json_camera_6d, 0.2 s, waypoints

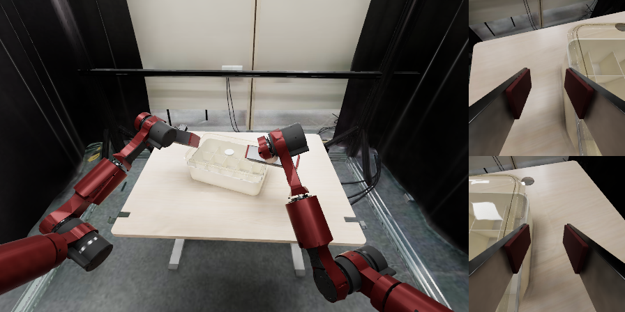R 151 23 807, 27 15 95, 93 20 -30, 39. L -186 -56 905, 23 13 96, 94 22 -25, 39. Camera 636, 0 -78 -63
{"right": {"position": [0.151, 0.023, 0.807], "rotation": [0.236, -0.968, 0.083, 0.933, 0.202, -0.296], "gripper": 0.039}, "left": {"position": [-0.186, -0.056, 0.905], "rotation": [0.245, -0.967, 0.072, 0.942, 0.220, -0.254], "gripper": 0.039}}

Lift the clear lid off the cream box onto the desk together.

{"right": {"position": [0.146, 0.021, 0.808], "rotation": [0.237, -0.968, 0.076, 0.937, 0.207, -0.281], "gripper": 0.042}, "left": {"position": [-0.182, -0.056, 0.902], "rotation": [0.236, -0.969, 0.068, 0.938, 0.209, -0.278], "gripper": 0.041}}
